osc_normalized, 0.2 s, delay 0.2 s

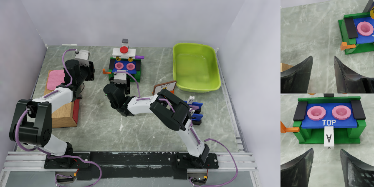R 399 67 97, 98 -6 -18, -6 -100 0, 49. L 438 234 149, 92 -18 -35, -19 -98 0, 41. Camera -178 0 946, 51 -3 -86, -1 -100 4

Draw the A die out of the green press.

[0.055, -0.008, -0.028, 0.000, 0.000, 0.000, -0.10, 0.000, 0.000, 0.000, 0.000, 0.000, 0.000, 0.10]
